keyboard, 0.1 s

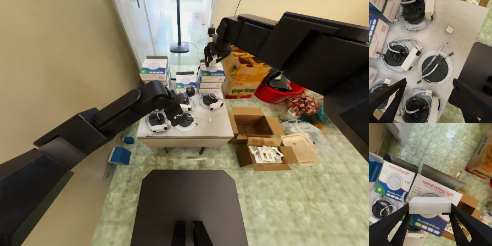R 152 316 574, -14 94 31, 91 0 42, 71. L -22 384 279, 35 90 24, 40 9 -91, 98. Base. Camera 463, 0 86 51, 100 0 0

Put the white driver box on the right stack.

R> f1 w2 x6 L> d1 f1 s2 k1 z2
